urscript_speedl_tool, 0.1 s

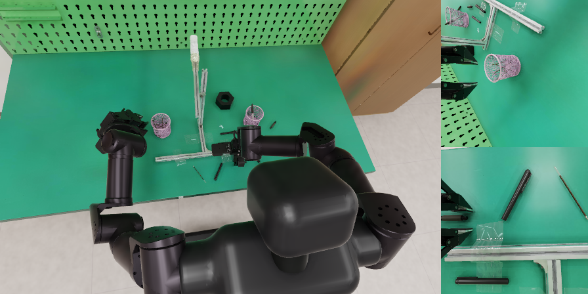R 208 1136 457, 0 100 1, -11 -1 99, 26. L -217 949 540, 30 79 54, -75 -16 64, 29. Camera 1154, 10 90 42, 99 -11 0

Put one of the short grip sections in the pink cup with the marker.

speedl(in_tool([0.000, 0.000, 0.000, -0.02, -0.01, 0.00]), a=5) # right
rq_move(255) # right
speedl(in_tool([0.000, 0.000, 0.000, 0.00, 0.00, 0.00]), a=5) # left
rq_move(188) # left
